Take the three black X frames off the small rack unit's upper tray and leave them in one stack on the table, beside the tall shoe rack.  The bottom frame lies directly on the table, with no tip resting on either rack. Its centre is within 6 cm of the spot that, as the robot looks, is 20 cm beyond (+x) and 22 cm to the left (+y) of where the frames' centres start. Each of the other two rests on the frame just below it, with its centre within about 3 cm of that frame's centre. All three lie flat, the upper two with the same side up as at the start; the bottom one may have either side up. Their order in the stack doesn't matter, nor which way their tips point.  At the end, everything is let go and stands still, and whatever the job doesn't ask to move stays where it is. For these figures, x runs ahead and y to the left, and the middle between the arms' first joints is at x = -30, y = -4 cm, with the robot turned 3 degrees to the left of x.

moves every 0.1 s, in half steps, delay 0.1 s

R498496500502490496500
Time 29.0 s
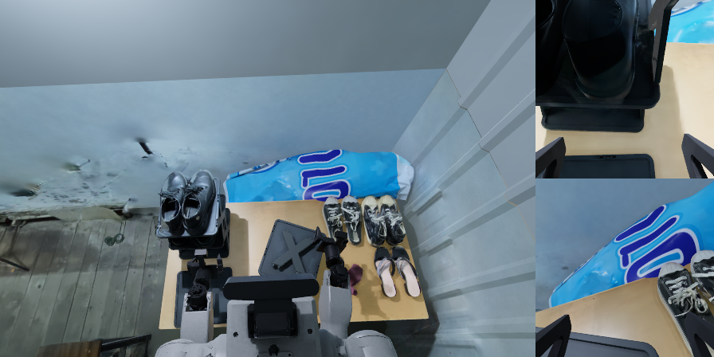C561 R562794350499534594595529490089e544786192 L437795322496562579600499506089e450779172

R496488500505480490500
R498486498506472484494e624504486
R500488496506470482494e640500488
R494486495508462481493e641494494
R490484495508458479500e637490500
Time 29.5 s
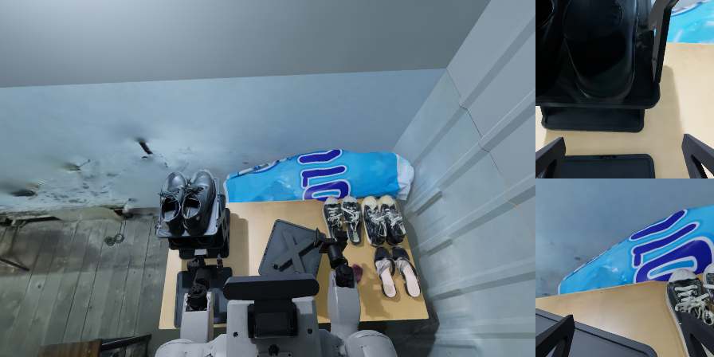C561 R561792350485532594597522508083e559786191 L437795322496562579600499506089e450779172

R490486495508458477495e632486507
R490486495508458477500e623484512
R492490495507460475495e617480518
R492492495507462475500e608478523
R492492497506464477495
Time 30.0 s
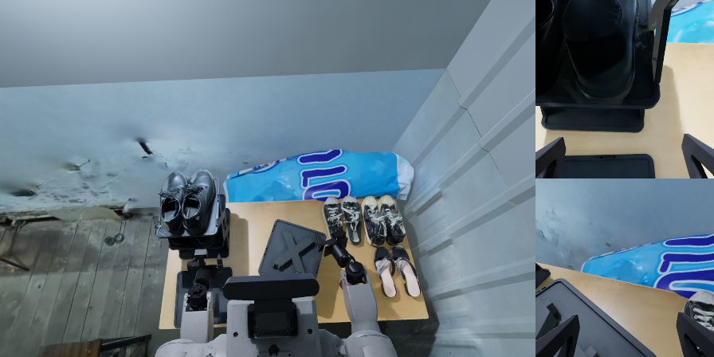C561 R556789347456531584589504545074e588782194 L437795322496562579600499506089e450779172

R492492499504468476500
R490492499504470476495
R488488501506468477500
R490490501506468477495
R492492501504468476500
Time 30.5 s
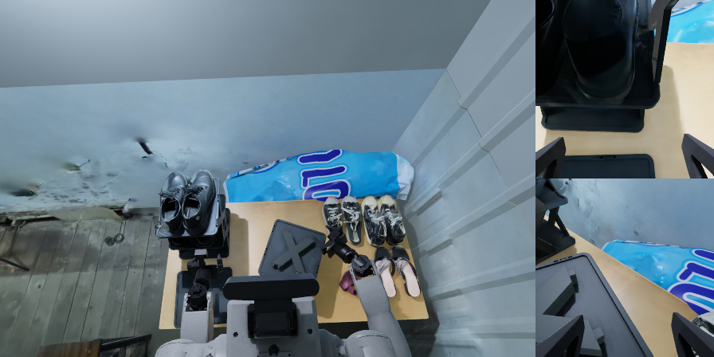C561 R553789345440540569571487569067e609776202 L437795322496562579600499506089e450779172

R492492501504470476494
R490492503504470476500
R488492503505470474495
R490492503505470474500
R492492503503470474500
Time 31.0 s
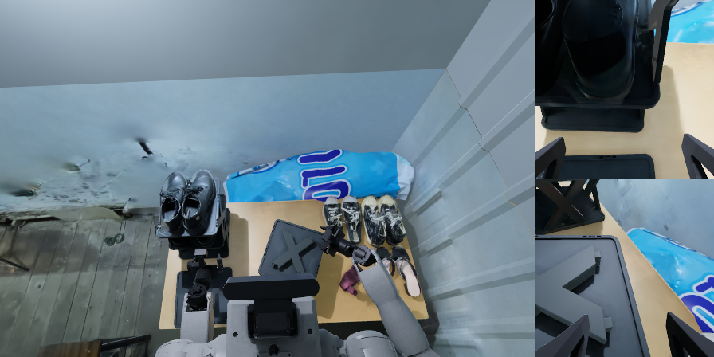C561 R549789343432552551545475586058e626768214 L437795322496562579600499506089e450779172

R492492503503472474500
R491492505503472472500
R489492505503472472500
R489490507503474472500
R493490509505474472500
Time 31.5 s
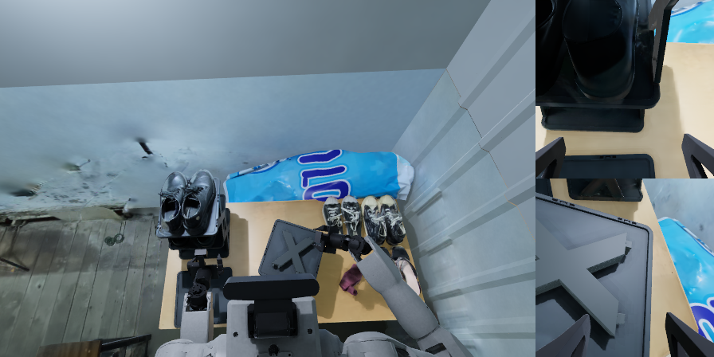C561 R546791340435569532515469594058e637759230 L437795322496562579600499506089e450779172

R491490509503474472500
R491490509503474472500
R491488513503476470500
R491488513503480474500
R492486515504486480500
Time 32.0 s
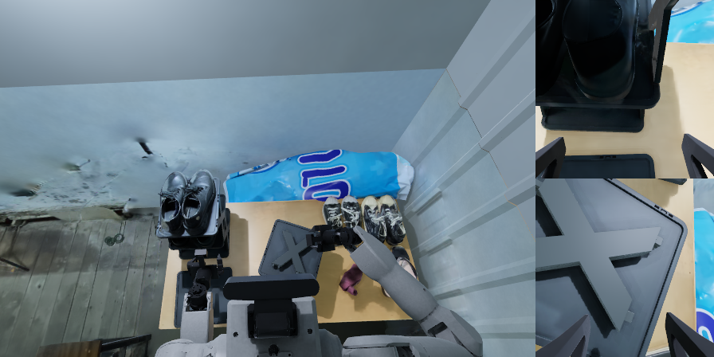C561 R543792338448584517486472595058e641754246 L437795322496562579600499506089e450779172

R492488515504484480500
R491494509503480474500
R487494509501480474500
R490484519504486482500
R486486519504486482500
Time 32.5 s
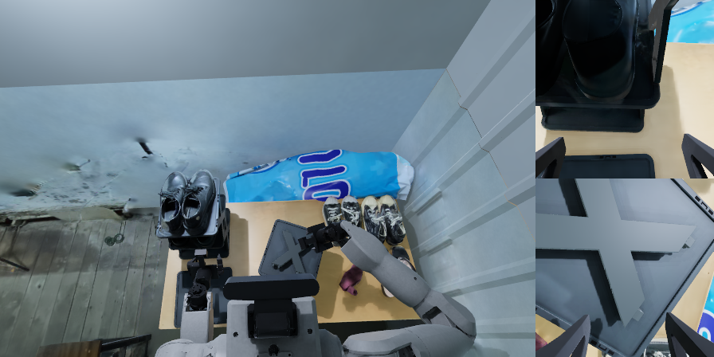C561 R543793337464593508466479592058e639753258 L437795322496562579600499506089e450779172

R487496511501482474500
R479498506499480472500
R480490514501480472500
R482490516501480470500e474484584
R484490519501484474500e480474580
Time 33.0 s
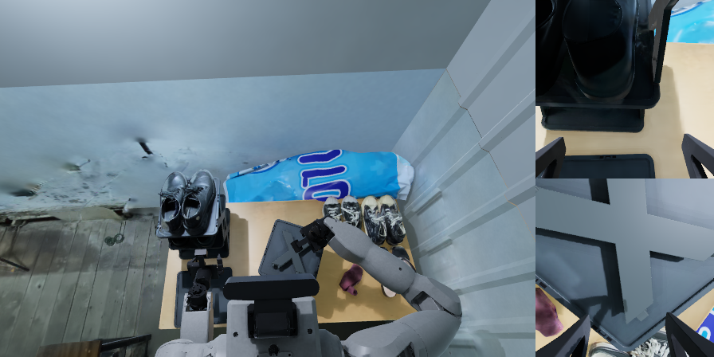C561 R541796336489599500448494585058e634753271 L437795322496562579600499506089e450779172

R490492517501486474500e480470578
R494488521502490482500e484478555
R492484521505496492500e491488533
R490486515
R493492509
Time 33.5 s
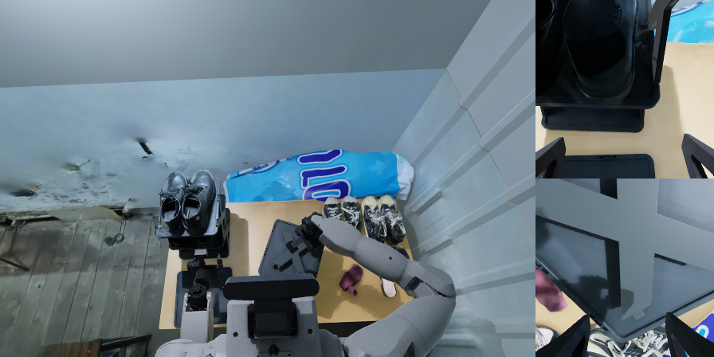C561 R541796337501600498443502582058e632750281 L437795322496562579600499506089e450779172

R495494508
R493494505
R493496505
R496498504
R496498502
R498498502
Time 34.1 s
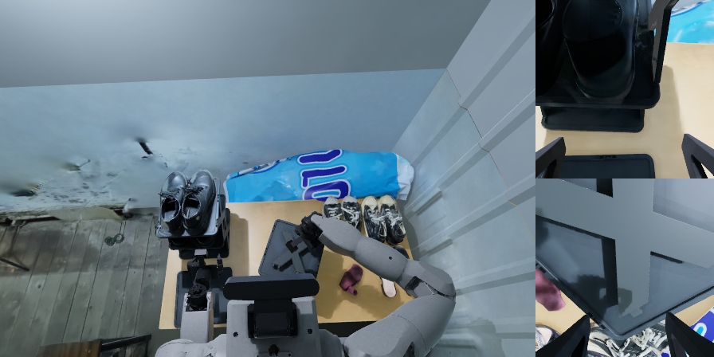C561 R540796337501600498442502582058e631750282 L437795322496562579600499506089e450779172

hold
R499516508505500492500
R500536516512500485500
R497546508509500487500e492490523
R496542502505500490500e500482522
R503526508505500490500
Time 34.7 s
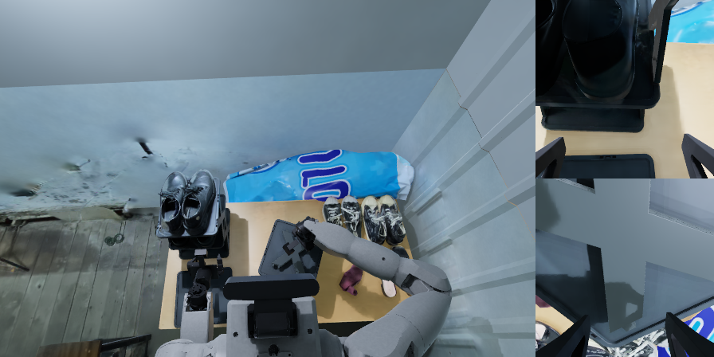C561 R539805337509599504441502581058e629750284 L437795322496562579600499506089e450779172

R506514517509502493500
R504514504
R499518494e505480515
R500518496e506476519
R506510503
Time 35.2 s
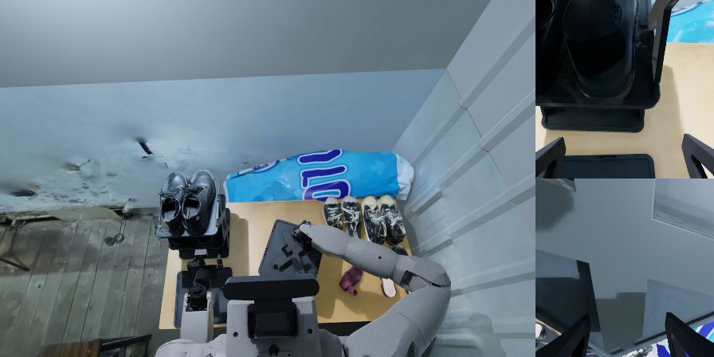C561 R539810338512599507441502581058e629748287 L437795322496562579600499506089e450779172

R509504513
R506512505
R504516498e503486512
R504512498e503484512
R506498503
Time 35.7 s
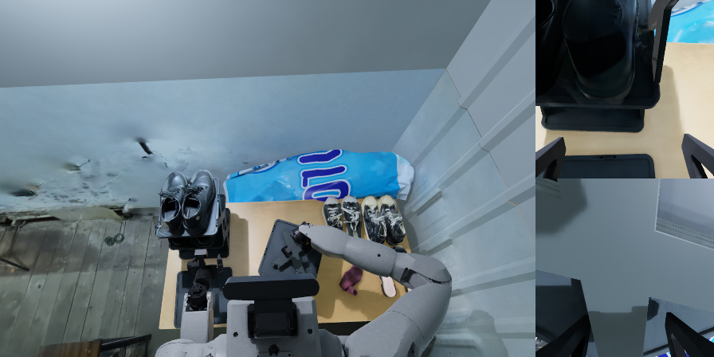C561 R539812339512599508442501581058e630746288 L437795322496562579600499506089e450779172

R505490511
R504498504
R504502500
R504502498
hold
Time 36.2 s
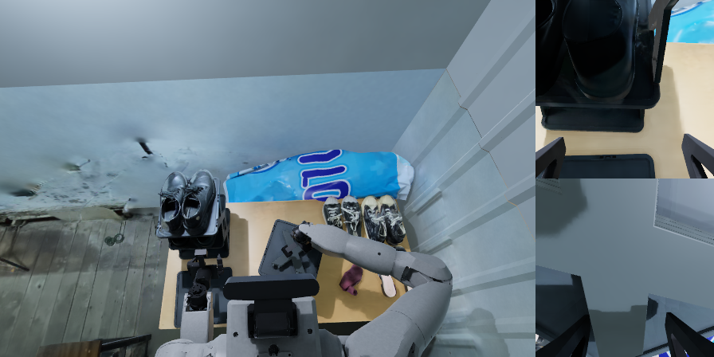C561 R540811340512599508442500582058e630745289 L437795322496562579600499506089e450779172

hold
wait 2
R500506498
R500512500
R500510500500500500487
R498506498500500498487
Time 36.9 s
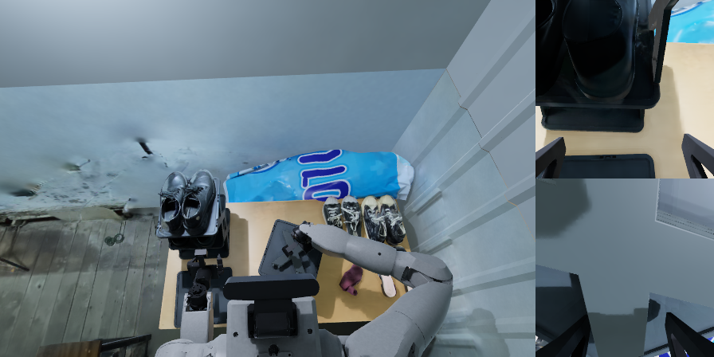C561 R540812341513599508443500582051e630745289 L437795322496562579600499506089e450779172

R498504498500500500494e499494506
hold
R498496504
R498496502
R500500500500500500460
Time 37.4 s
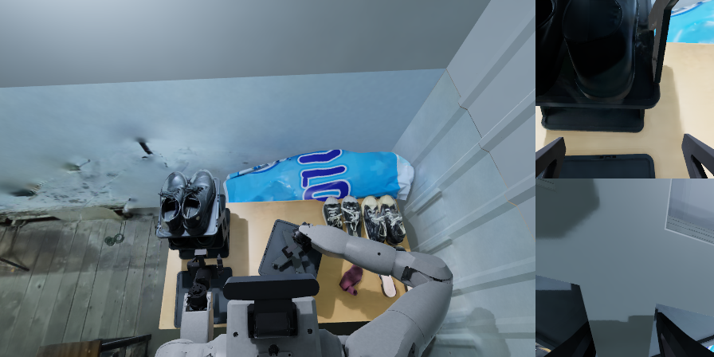C561 R540813340513599509442500582045e630745289 L437795322496562579600499506089e450779172

R500500500500500500460
R500498502500500500467
R500498502500500500468
R500498502500500500468
R498488500
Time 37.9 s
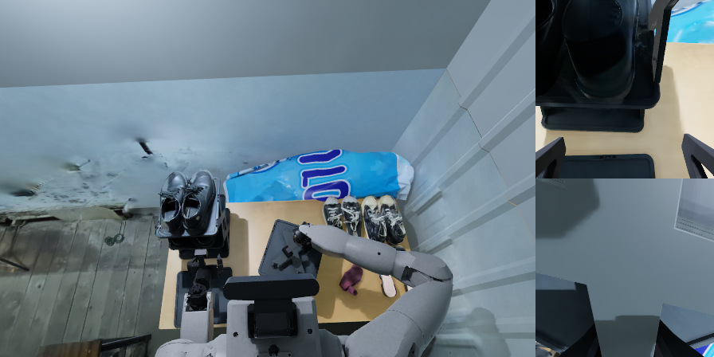C561 R540813340513599509443500582033e630744290 L437795322496562579600499506089e450779172

R500476500
R493458507
R484444515
R486458517e495476528
R493482509e500480518
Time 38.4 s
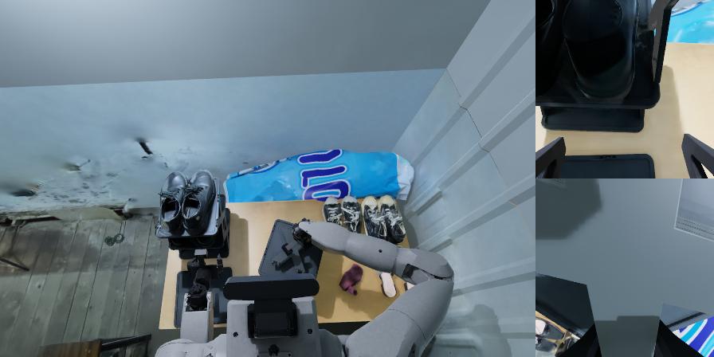C561 R539804342513599508443501582033e630742292 L437795322496562579600499506089e450779172

R498496502
hold
R498502496
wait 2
R480500516498496500490
R462498534498492500490
R442494553502488500490
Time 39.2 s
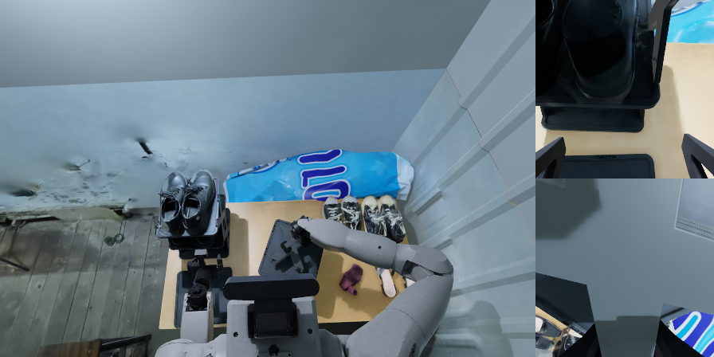C561 R537805344514599507441503581033e627740297 L437795322496562579600499506089e450779172

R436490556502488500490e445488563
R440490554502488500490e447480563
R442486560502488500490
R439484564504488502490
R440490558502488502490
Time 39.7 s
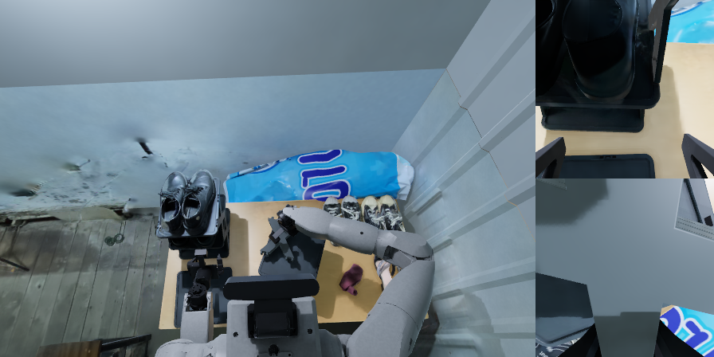C561 R523804357513599509433502575033e614739309 L437795322496562579600499506089e450779172

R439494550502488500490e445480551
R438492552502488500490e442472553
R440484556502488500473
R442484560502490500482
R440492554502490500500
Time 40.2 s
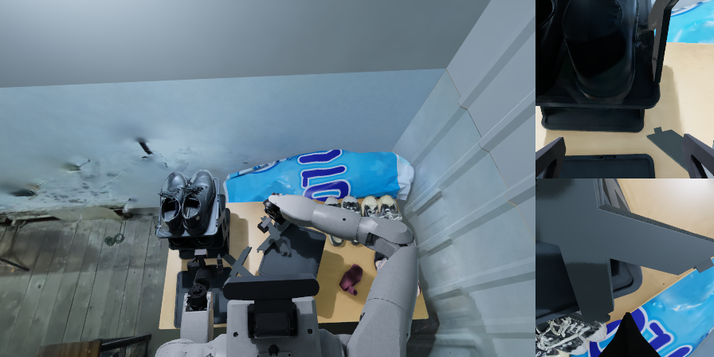C561 R509803370512599510427502568000e602737319 L437795322496562579600499506089e450779172

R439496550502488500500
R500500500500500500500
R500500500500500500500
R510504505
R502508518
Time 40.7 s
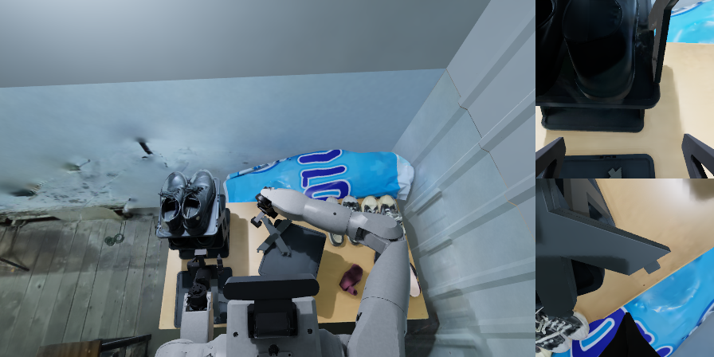C561 R505803376512599510425502566000e595736322 L437795322496562579600499506089e450779172

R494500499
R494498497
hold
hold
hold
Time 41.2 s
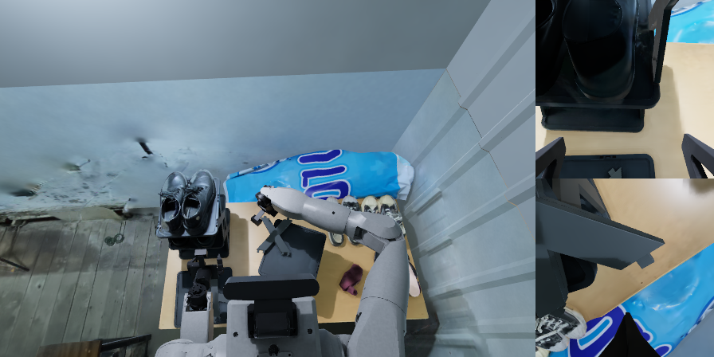C561 R504803375511599511424501565000e595736322 L437795322496562579600499506089e450778172

R509498495500500500540 L473500491500498500500
R513496489500500500540 L443502482500494500500
R516494485500500500540 L426504478500492502500
R523496488500502500528e524476500 L432508477498494500500
R521496488500502500515e524472502 L440508480e467488485
R521488492502502498505 L435512483500496500500e465488484
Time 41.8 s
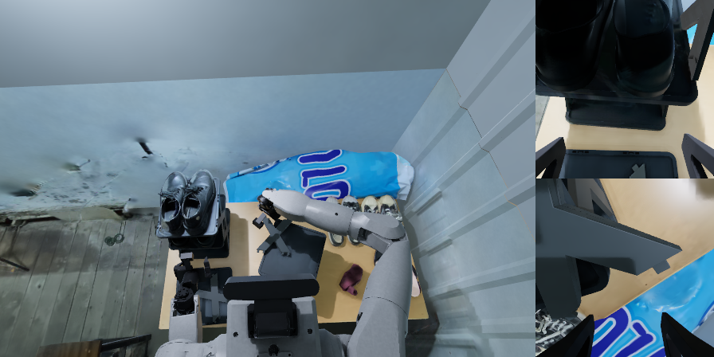C561 R507804370512599510424503564056e598735322 L420795318492561579599498512089e447777170

R514482497 L433514483500496502500
R515488493 L435514483498494502500
R517492490 L439514486
R519494488 L435514487500496498500
R519494490 L433514487500494500500
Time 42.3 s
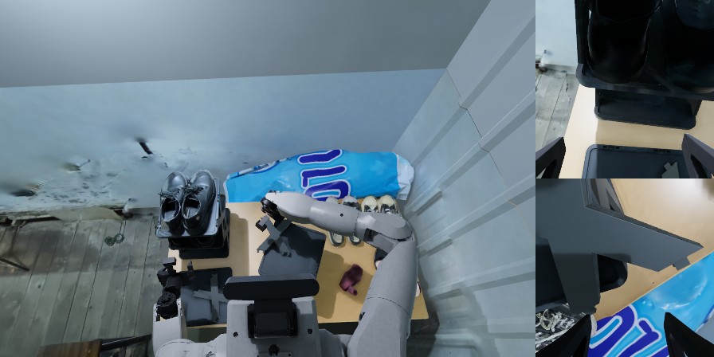C561 R510801368511599511424501565057e602732321 L403798314488561578599498516089e441775168

R519496490e520486496 L435516487
R519496490e520484496 L437518490500496500500
R517494492 L435518489
R515492491 L437516492498496500500
R515494491500502502500 L442514494500496500500
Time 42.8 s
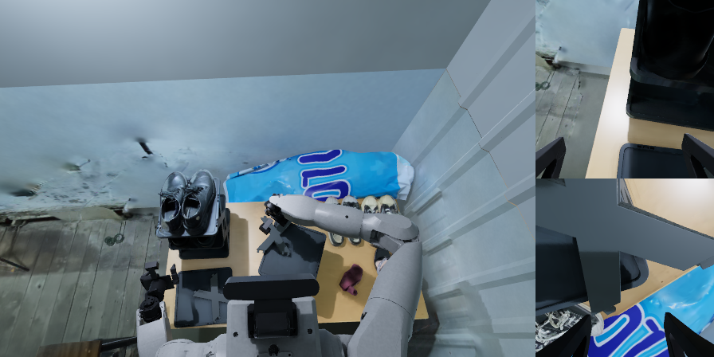C561 R514800365512599511424502565057e606730320 L387802311485562577598498520089e436775168

R515496491 L446512495
R513498493 L460512498
R511498495 L468508501500498500500
R507498495 L472506501
R506498497 L478504502
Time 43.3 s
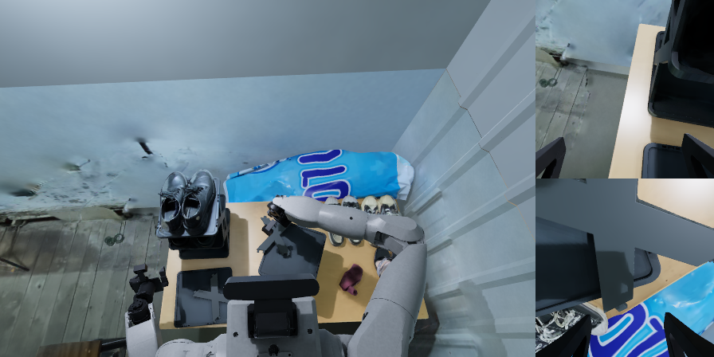C561 R516800363512599511424501565057e609730318 L377805310483562577597499523089e431774169

R506498497 L482504500
R504498496 L484502500
R504498496 L486502501500498498500
R504500498 L484502500
R506500499 L484502502
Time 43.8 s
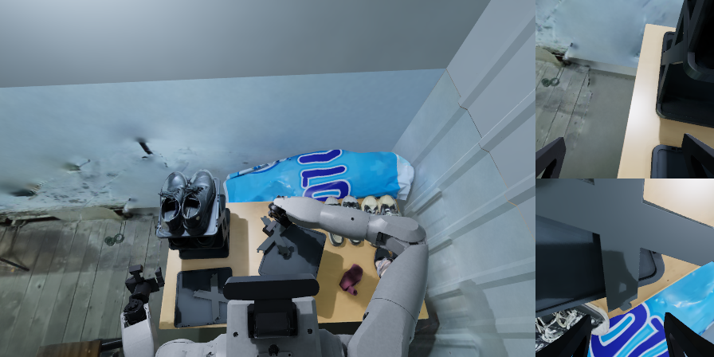C561 R517799363511599511424501565057e610729318 L373806309482562577597498524089e430775169

R504500498 L490502501
L496500502
hold
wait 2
R504516500502504500500
R506530501
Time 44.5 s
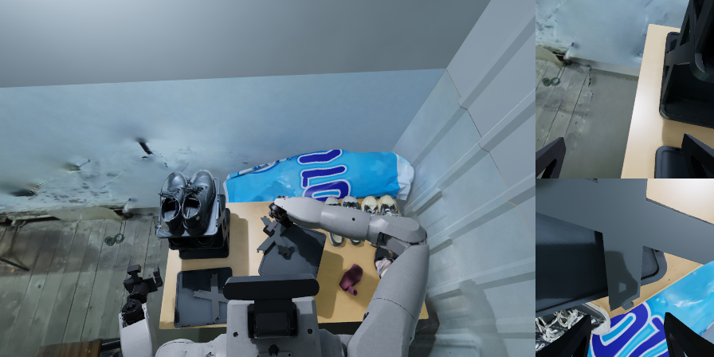C561 R517800363511599512425500566057e611730317 L371806309482562577597498524089e429775170

R506538499
R506540499498502500500
R502532500
R500524500
R500514500
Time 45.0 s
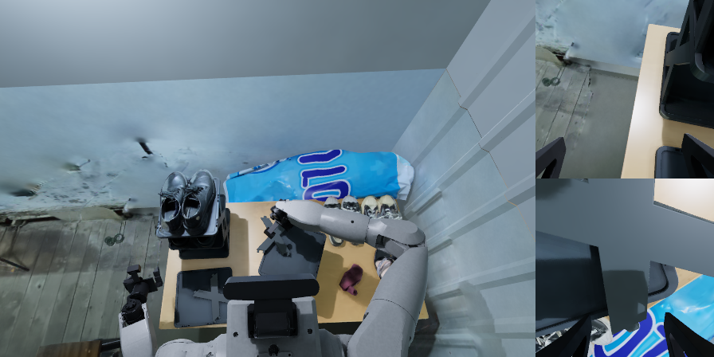C561 R518807362511599511427500568057e611733316 L371806309482562577597498524089e429775170

R498512500e495518493
R496514500e493520493
R496520498
R496520498
R496514500
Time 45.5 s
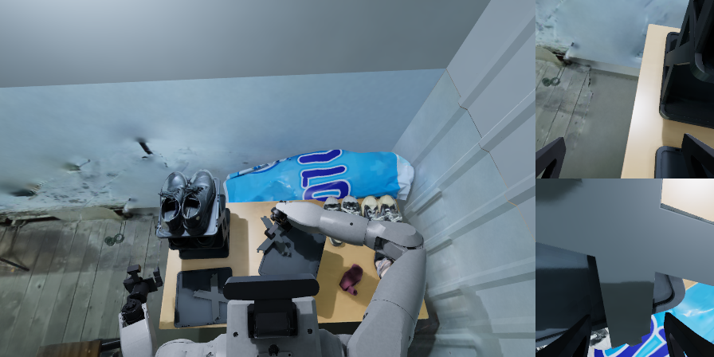C561 R518811362511599511427500568057e610736314 L371806309482562577597498524089e429775170

R498506500
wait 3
R498504500
R498508500
R498508500500500500489
R498506498500500500489
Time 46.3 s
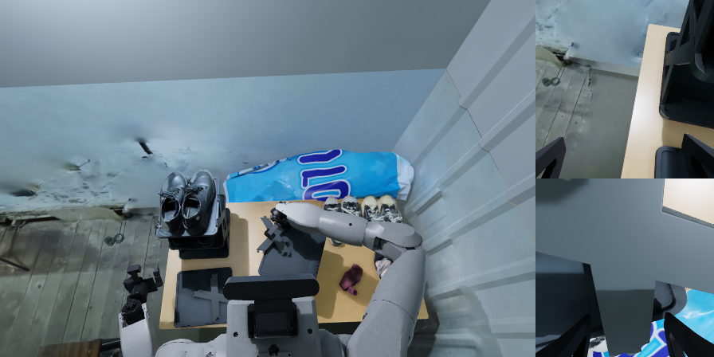C561 R518812363511599511426500568052e610736314 L371806309482562577597498524089e429775170

R498502500500500500494
hold
hold
hold
R500500500500500500460
R500500500500500500460
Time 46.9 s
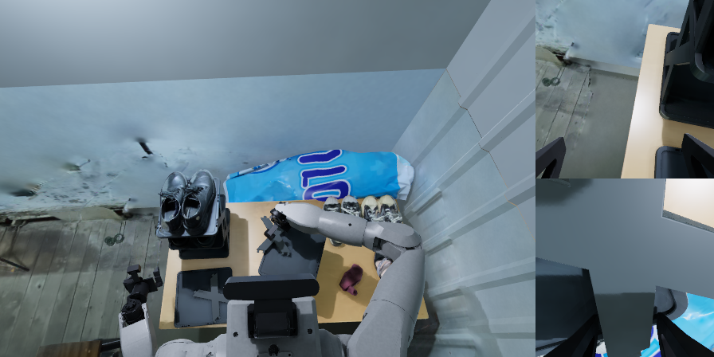C561 R518813362511599511426500568033e610737314 L371806309482562577597498524089e429775170

R500500500500500500467
R500500500500500500468
R500500500500500500468
R500488500
R500476500
R499458492
R491444487
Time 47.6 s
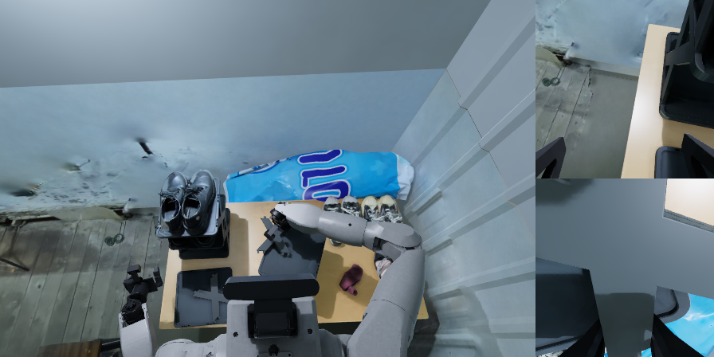C561 R518812361511599511426501567033e610736314 L371806309482562577597498524089e429775170

R494456497
R497478506
R502496502
hold
hold
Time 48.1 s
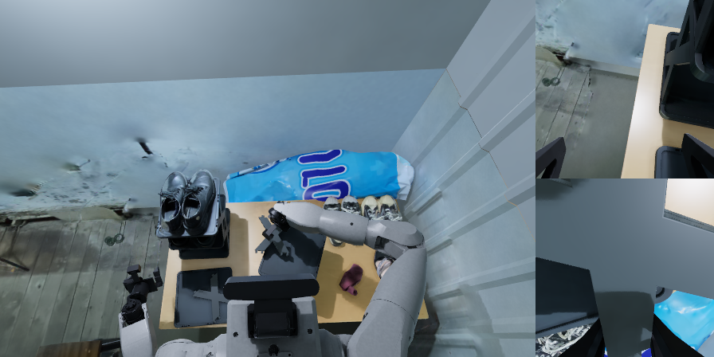C561 R516805360510599512426500567033e610734316 L371806309482562577597498524089e429775170

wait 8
R485496484500494498490
R471494469498488498490
R454492453498482500490
R439490448500476502490
R441490448502476500490
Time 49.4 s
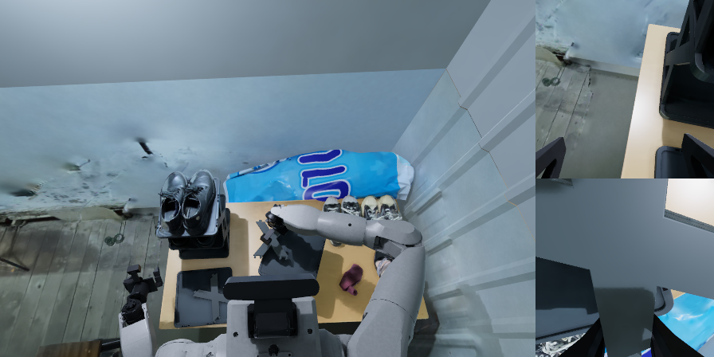C561 R511804353510599511420502560033e607734317 L371806309482562577597498524089e429775170

R443492450502478500490
R441492450500478500490
R441492452500478500490
R439494452502478500490
R439494452502478502490
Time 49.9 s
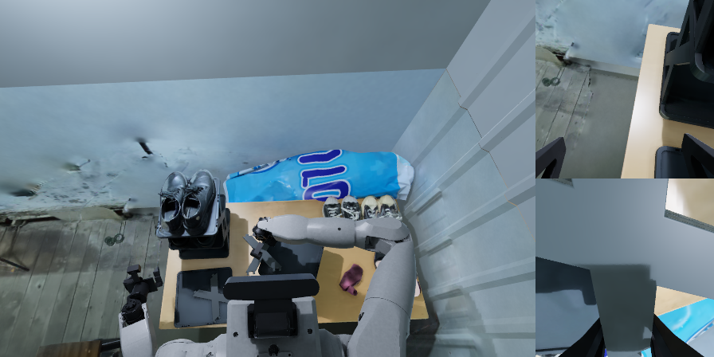C561 R497803341509599513411502545033e599736321 L371806309482562577597498524089e429775170

R439496452500478502490
R439500452500480500490
R437502451502480500490
R437504451500478500490e445526505
R436506453500478500490e444530500
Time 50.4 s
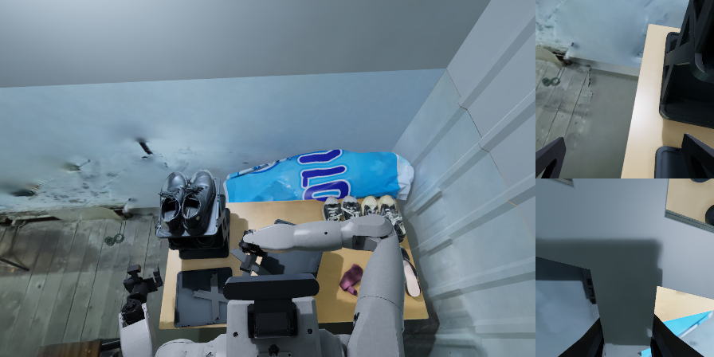C561 R484802330506599515404502529033e588739324 L371806309482562577597498524089e429775170

R435516451500480502490
R437520449500480502490
R439524452500480500490
R438528456500480500490
R438528460500480502490
